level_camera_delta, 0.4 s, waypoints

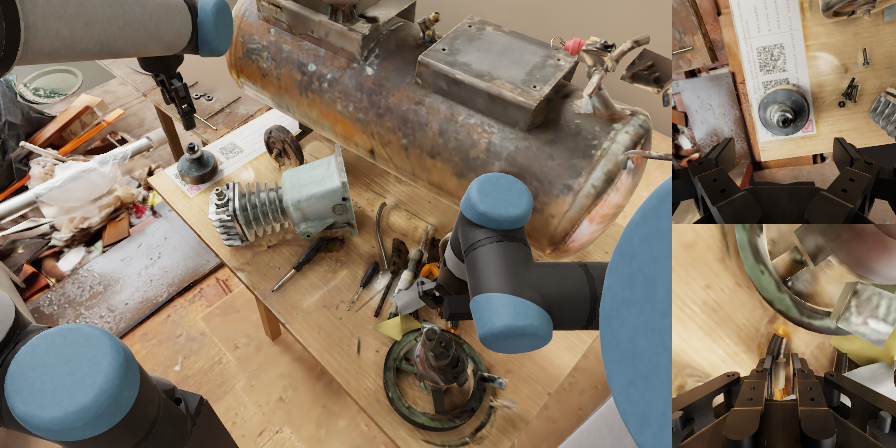R 181 705 377, 0 100 5, -100 0 -4, 14. L -297 573 718, 1 100 0, 56 0 -83, 85. Camera 729, -1 79 62, 100 1 0

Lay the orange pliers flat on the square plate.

R507497495506488506488 L501500500500500500501
